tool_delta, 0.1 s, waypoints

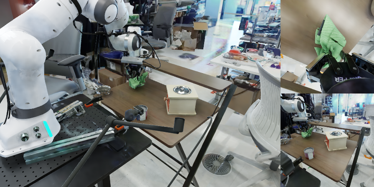R -37 552 1236, 0 100 0, -97 0 25, 36. Camera 600, 0 47 88, 100 0 0

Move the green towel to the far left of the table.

R500500500500501501464
